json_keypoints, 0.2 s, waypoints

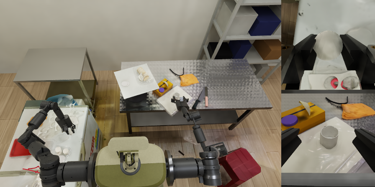R 686 -417 139, 87 -3 -49, -3 -100 0, 77. L 404 534 71, -18 -5 -98, -26 97 0, 33. Camera -172 -39 1461, 57 -2 -82, -3 -100 0
{"right": {"points": [581.6, -413.8, 197.7, 687.8, -369.0, 138.9, 684.7, -465.7, 139.2]}, "left": {"points": [426.4, 540.1, 189.3, 397.7, 559.4, 71.4, 411.2, 508.3, 71.6]}}

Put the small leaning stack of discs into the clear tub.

{"right": {"points": [581.6, -413.8, 197.7, 687.8, -368.5, 138.9, 684.7, -466.1, 139.2]}, "left": {"points": [397.3, 552.5, 203.7, 367.3, 569.2, 86.3, 379.6, 523.0, 86.3]}}
